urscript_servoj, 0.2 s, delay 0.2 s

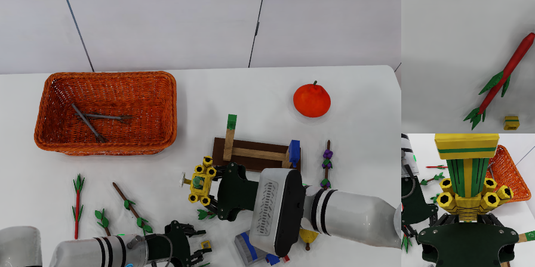R joints 44 69 15 107 144 10 -103, 343 -17 184, 40 72 -56, 91 -23 35, 24. L joints -40 -93 -4 -72 136 14 170, 286 -10 37, 23 -75 -62, 96 29 1, 29. Camera 110 -6 764, 50 -1 -87, -2 -100 0
servoj([0.7676, 1.2096, 0.2649, 1.8703, 2.5057, 0.1830, -1.7993]) # right
rq_move(159) # right
servoj([-0.6926, -1.6316, -0.0757, -1.2630, 2.3780, 0.2424, 2.9589]) # left
rq_move(140) # left

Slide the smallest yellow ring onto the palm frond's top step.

rq_move(255) # right
servoj([-0.7051, -1.6948, -0.0468, -1.1675, 2.3774, 0.2845, 2.9350]) # left
rq_move(143) # left
